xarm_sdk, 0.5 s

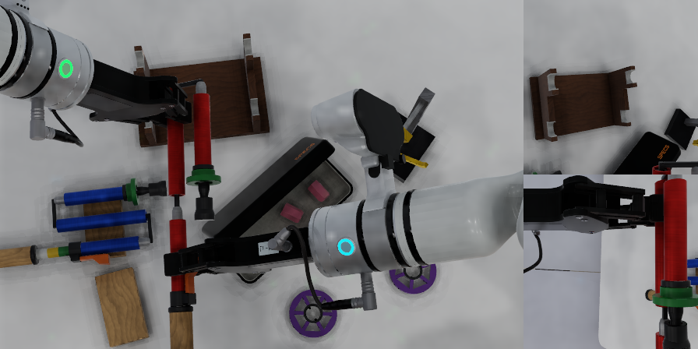R 273 72 195, 9 86 -50, 0 -50 -86, 15. L 409 62 208, 0 -50 -87, -14 -86 49, 15. Camera 152 22 924, 25 -4 -97, -16 -99 0
right.set_servo_cartesian([272.9, 71.5, 194.8, -120.0, -2.5, -4.6])
right.set_gripper_position(201)
left.set_servo_cartesian([409.5, 62.5, 207.8, 150.3, -4.3, -7.1])
left.set_gripper_position(203)

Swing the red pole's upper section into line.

right.set_servo_cartesian([278.6, 69.9, 195.1, -120.1, -2.8, -4.9])
right.set_gripper_position(0)
left.set_servo_cartesian([409.3, 62.2, 208.0, 150.3, -4.2, -7.1])
left.set_gripper_position(0)
